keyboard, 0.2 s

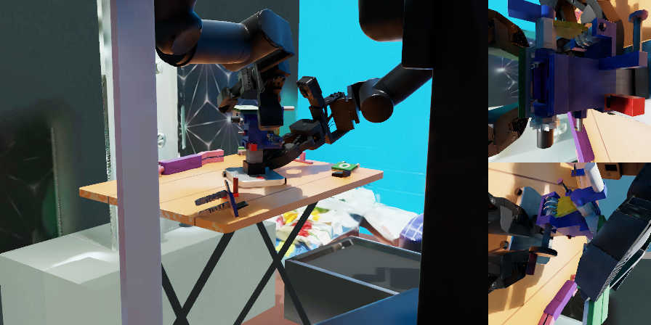R 46 278 1406, -78 40 -48, -52 -1 85, 21. L -2 164 1451, -24 52 82, -96 -2 -27, 64. Camera 311, 0 20 98, 100 0 0

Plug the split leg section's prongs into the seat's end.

R> d1 r6 w1 x1 L> r1 z14
